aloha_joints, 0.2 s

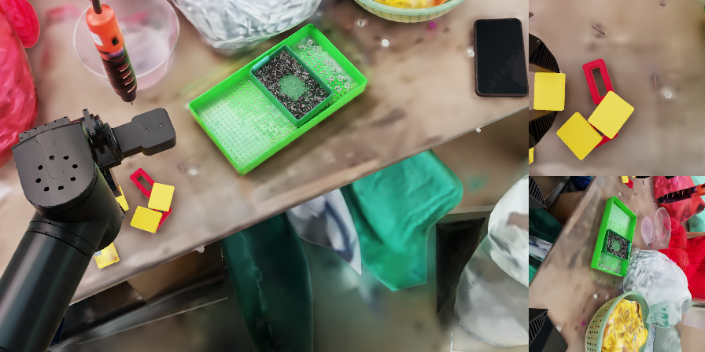R joints 36 -25 -77 -152 -27 71 71, 263 -438 234, 75 32 -58, 38 -93 -1, 94. L joints -76 17 -87 -69 -9 42 -79, 554 79 24, 0 -1 -100, -99 17 0, 39. Camera 172 54 986, 28 -19 -94, -55 -84 0
[-1.334, 0.299, -1.511, -1.200, -0.154, 0.725, -1.384, 0.41, 0.622, -0.433, -1.350, -2.649, -0.470, 1.231, 1.231, 1.00]

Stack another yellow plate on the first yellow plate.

[-1.331, 0.427, -1.512, -1.419, -0.163, 0.814, -1.402, 0.35, 0.622, -0.433, -1.350, -2.649, -0.470, 1.231, 1.231, 1.00]
